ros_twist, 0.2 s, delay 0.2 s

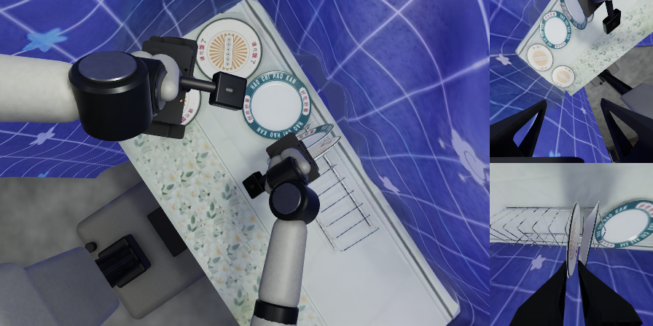R 543 -36 183, 33 -14 -93, 6 99 -13, 18. L 401 164 421, 1 1 -100, -67 -74 -1, 89. Camera 418 -5 996, 3 4 -100, 83 -56 0

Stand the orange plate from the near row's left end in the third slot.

right_twist: {linear: {x: -0.048, y: 0.002, z: 0.025}, angular: {x: 0.00, y: 0.00, z: 0.00}}
right_gripper: {position: 0.018}
left_twist: {linear: {x: 0.000, y: 0.000, z: 0.000}, angular: {x: 0.00, y: 0.00, z: 0.00}}
left_gripper: {position: 0.089}
